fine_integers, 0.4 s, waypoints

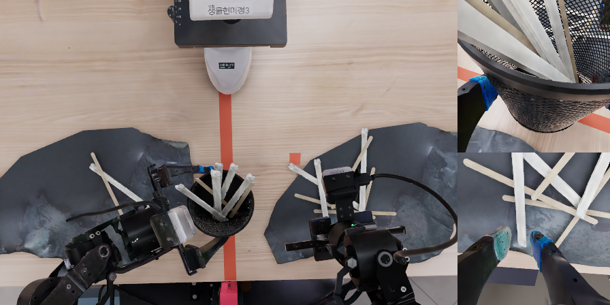R 178 -169 37, -1 0 -100, 11 -99 0, 19. L 237 6 84, 32 -88 -35, -94 -34 0, 85. Camera 299 -10 706, 1 0 -100, -4 -100 0
17791,-16880,3744,31348,1734,-94,1947,23652,581,8376,17629,-12394,12218,8517

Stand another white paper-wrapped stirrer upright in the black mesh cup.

17787,-16785,2392,31438,1744,105,1966,23656,579,8380,17627,-12390,12220,4413
